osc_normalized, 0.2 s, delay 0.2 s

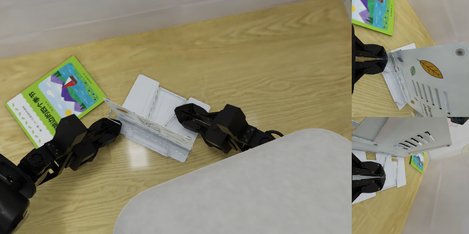R 343 10 33, 55 67 -50, 78 -63 0, 0. L 331 167 13, 44 -62 -65, -82 -57 0, 0. Camera 147 41 885, 21 -3 -98, -12 -99 0

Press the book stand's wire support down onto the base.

[0.000, 0.000, -0.031, -0.001, -0.001, 0.004, 1.00, 0.000, 0.000, 0.002, 0.000, 0.000, 0.000, 1.00]
